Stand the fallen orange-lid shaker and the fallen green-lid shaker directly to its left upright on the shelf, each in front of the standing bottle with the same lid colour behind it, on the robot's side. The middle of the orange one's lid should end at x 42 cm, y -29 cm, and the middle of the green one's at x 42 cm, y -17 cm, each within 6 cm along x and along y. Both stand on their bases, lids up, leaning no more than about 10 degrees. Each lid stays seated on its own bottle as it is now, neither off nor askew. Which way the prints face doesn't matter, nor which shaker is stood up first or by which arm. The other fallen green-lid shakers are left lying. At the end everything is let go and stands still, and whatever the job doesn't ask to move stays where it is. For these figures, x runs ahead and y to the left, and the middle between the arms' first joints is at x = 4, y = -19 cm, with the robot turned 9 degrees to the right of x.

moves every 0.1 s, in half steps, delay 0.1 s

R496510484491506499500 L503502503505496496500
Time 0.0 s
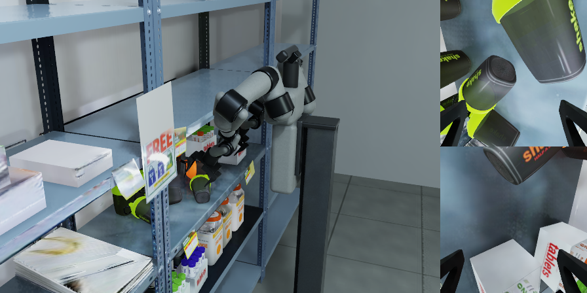C520 R508689744447582521423443530089e582597773 L478689659449584520579555471089e512596588

R490520469483512500500 L504500509509494495500
R485528454474518499500 L509504514514490491500
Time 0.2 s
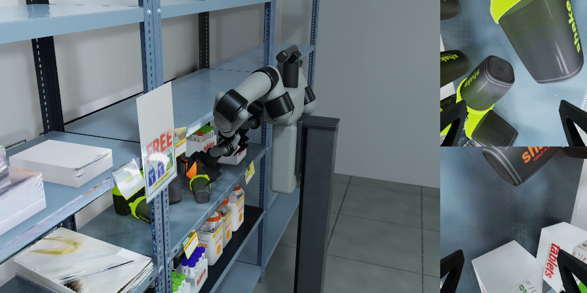C520 R508689743448583520425444535089e581599774 L479689659451585521580553472089e512596588

R485534444467522498500 L512504519517488489500
R479530446465524498500 L513506518517488489500
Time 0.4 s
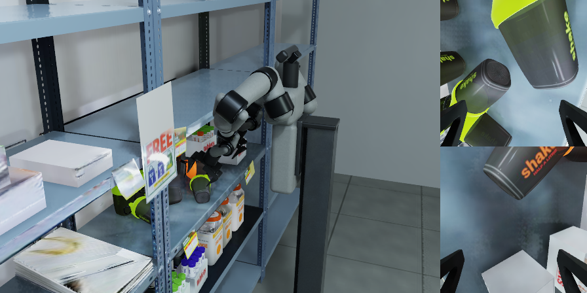C520 R506692739449585516427448545089e579604775 L480690661453585523583551478089e513597587

R480530452467522498500 L513506518517488489500
R472522461468522500500 L512504519517486487500
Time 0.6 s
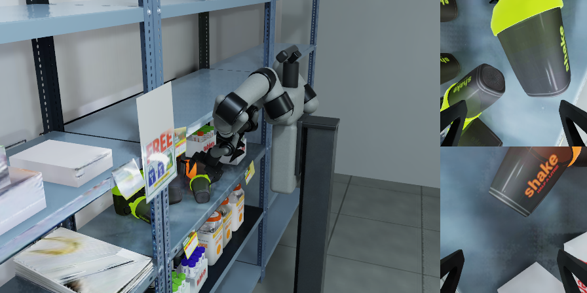C520 R504694734451587509431455557089e577610776 L482691663456586526586549485089e512598587

R467518470468524500500 L510504520517486487500e495502504
R465514475465524498500 L509504522519488488500e493500505
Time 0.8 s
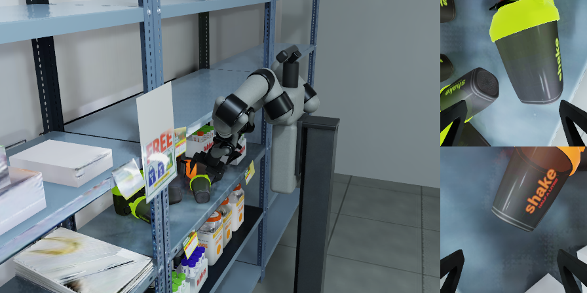C520 R499696731451587504437462567089e575616776 L483691664459587529589544492089e512599587

R471516470464524497500 L502504521518488491500
R463508482467524498500e500564496 L503504520515486490500
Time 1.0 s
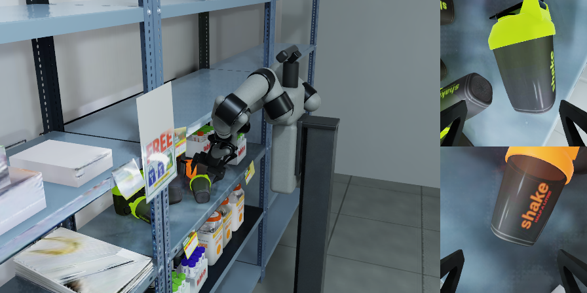C520 R495696729451587497443471577089e576622776 L485691667462587533591540498089e512599587

R464508484466524496500e493546494 L503508520515486488500
R457498489464524497500 L504508522517488489500
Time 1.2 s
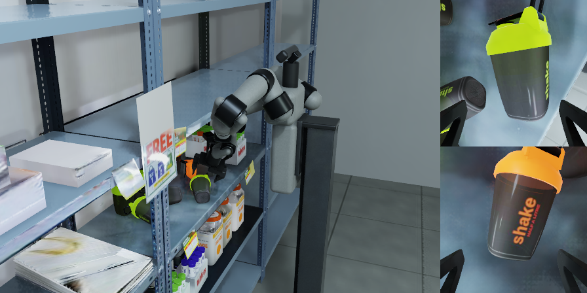C520 R492697728452587491449480584089e576629776 L485692668465586536593536505089e512600587

R442488505468526500500 L505508524517488489500
R454490503472520500500e480494499 L502506516514488491500
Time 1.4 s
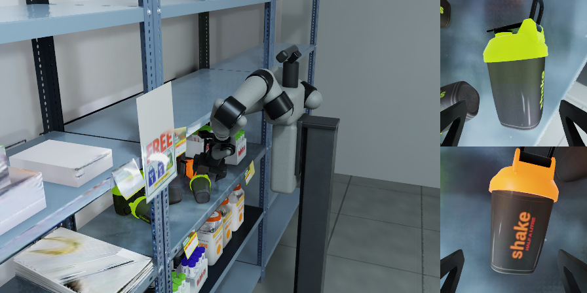C520 R487696727452586485457492590089e575632776 L486693671467586540594531511089e511601587

R464492505478516500500e483486500 L499506513510490494500e491500510
R479490506492508501500 L497504510506494498500e491496510
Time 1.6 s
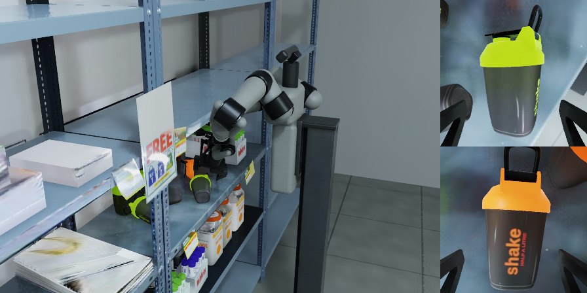C520 R483695728451585480463501593089e573632775 L487693672469585542595527516089e511602587

R488492502 L493498505
R495498498 L493496505
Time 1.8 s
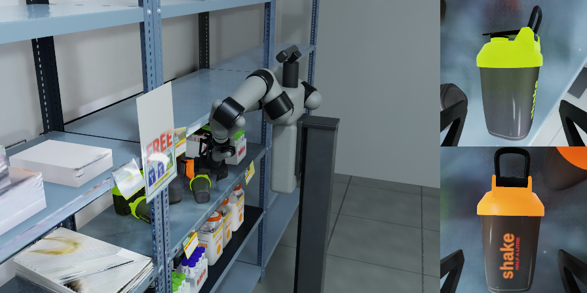C520 R482695728450584480466502594089e573631776 L487694673469585543595525518089e510602588

R495498498 L494496502
R496498500 L496496501
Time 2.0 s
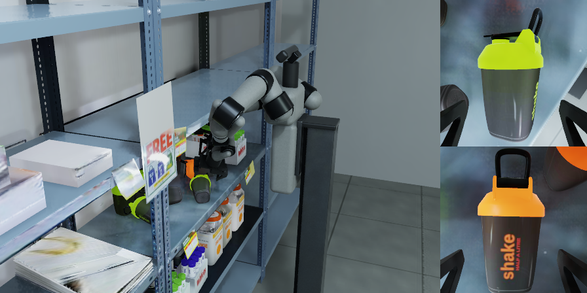C520 R481695728450584479465503594089e572631776 L487694673469585543595526518089e510602588

L494496502
L496498501
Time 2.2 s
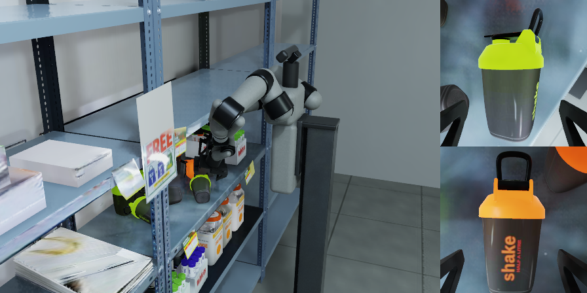C520 R481694728450584479465503594089e572631776 L487694673469585543595526518089e510602588

hold
hold
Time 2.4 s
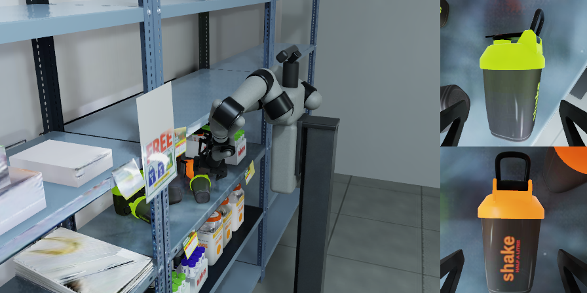C520 R481694728450584479466502594089e572631776 L487694673468585543595526518089e510602588

hold
R493518498499498492500 L491518505494500496500
R485536495498498484500 L483536511490498491500
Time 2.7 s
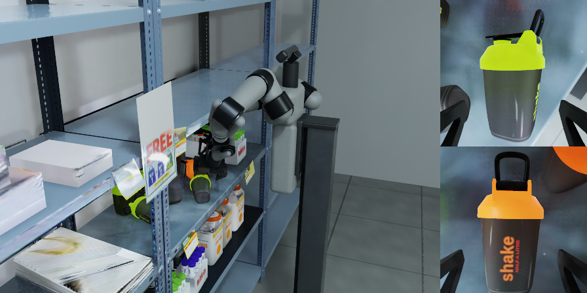C520 R480695729450584480466503594089e571631775 L486694673469585542595526518089e509603588

R480548488498498477500 L479552517488498490500
R479548478498498477500 L487560518486498486500
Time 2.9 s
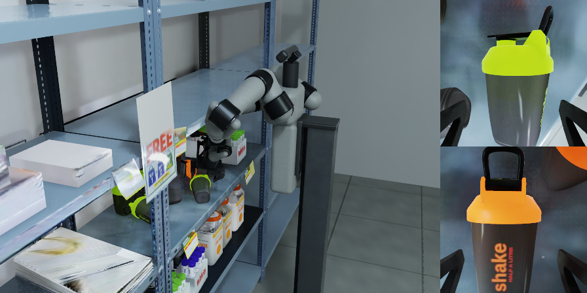C520 R478699729456587480466504594089e568634774 L483698674470587539595525518089e506606591

R483542477497498480500 L493554516489500487500
R487534477496496484500 L493542516490500491500
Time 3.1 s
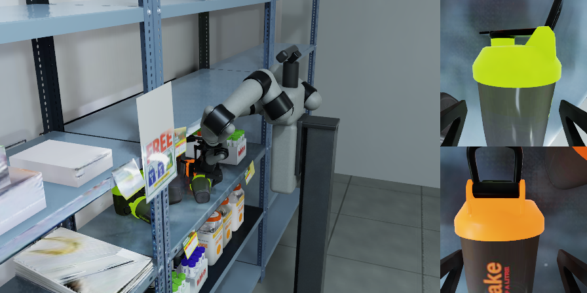C520 R476704728462590480467507594089e563637771 L482703675473590534596522517089e502610594

R492522484498496488500 L499530509493500492500
R498516488499498492500 L501520508495500493500
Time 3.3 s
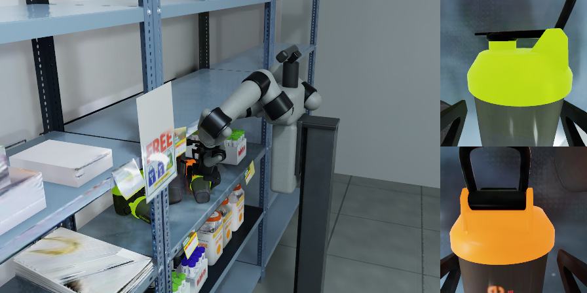C520 R475707727467592478467510594089e559639769 L481707676475592531596520517089e500613597

R501508491499498496466 L501510504499498496466
R505506496499498498466 L503506501499498498466
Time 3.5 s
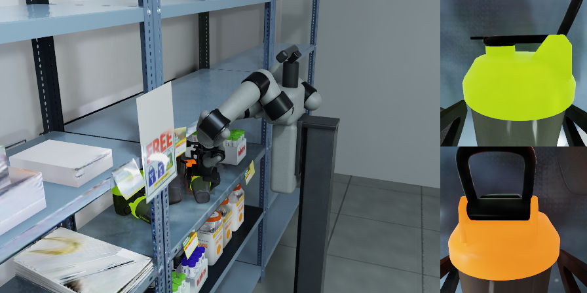C520 R474708726468592478467511594084e557640768 L481708677476593530597519517083e499614598

R504504500501498497477 L502504499499500498479
R504504499501500497478 L504504499499500498480
